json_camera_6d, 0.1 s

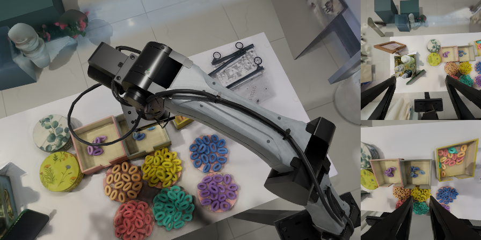R -66 -6 621, -12 23 97, 93 -31 19, 34. L -375 130 422, -16 -18 97, 95 -30 10, 98. Camera 759, 0 -29 -96
{"right": {"position": [-0.066, -0.006, 0.621], "rotation": [-0.344, -0.922, 0.176, 0.932, -0.312, 0.186], "gripper": 0.034}, "left": {"position": [-0.375, 0.130, 0.422], "rotation": [-0.278, -0.936, -0.216, 0.948, -0.304, 0.098], "gripper": 0.098}}

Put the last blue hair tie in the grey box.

{"right": {"position": [-0.066, -0.006, 0.624], "rotation": [-0.345, -0.920, 0.183, 0.932, -0.315, 0.178], "gripper": 0.034}, "left": {"position": [-0.375, 0.130, 0.422], "rotation": [-0.278, -0.936, -0.217, 0.948, -0.304, 0.096], "gripper": 0.098}}
